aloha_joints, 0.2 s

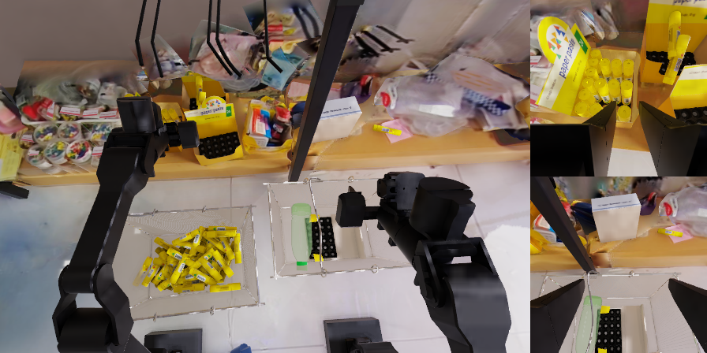R joints 0 70 72 -45 0 1, 349 -241 323, 74 0 -68, -2 -100 -3, 86. L joints -4 118 106 -34 -8 -4, 563 230 247, 71 10 -69, 9 -99 -5, 23. Camera 202 -12 814, 36 -2 -93, -6 -100 0
[-0.064, 2.053, 1.858, -0.587, -0.141, -0.071, 0.26, -0.006, 1.225, 1.264, -0.784, -0.006, 0.025, 1.00]

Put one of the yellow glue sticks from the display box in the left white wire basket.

[-0.070, 2.171, 1.946, -0.562, -0.159, -0.084, 0.27, -0.006, 1.225, 1.264, -0.784, -0.006, 0.025, 1.00]
